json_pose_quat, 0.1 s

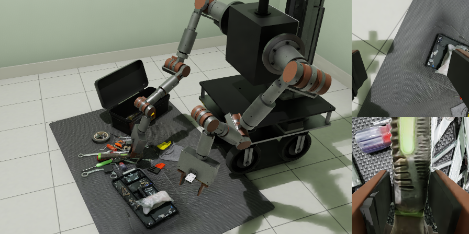R 552 -154 62, 37 -6 -93, -14 -99 1, 30. L 458 443 339, 25 0 -97, 60 -79 15, 72. Camera 871 1412 1381, -28 -78 -56, -94 34 0
{"right": {"position": [0.552, -0.154, 0.062], "rotation": [0.017, 0.980, -0.066, 0.189], "gripper": 0.030}, "left": {"position": [0.458, 0.443, 0.339], "rotation": [0.041, 0.938, 0.324, 0.118], "gripper": 0.072}}

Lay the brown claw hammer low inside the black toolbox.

{"right": {"position": [0.552, -0.155, 0.091], "rotation": [0.017, 0.979, -0.064, 0.191], "gripper": 0.000}, "left": {"rotation": [0.041, 0.938, 0.323, 0.118]}}
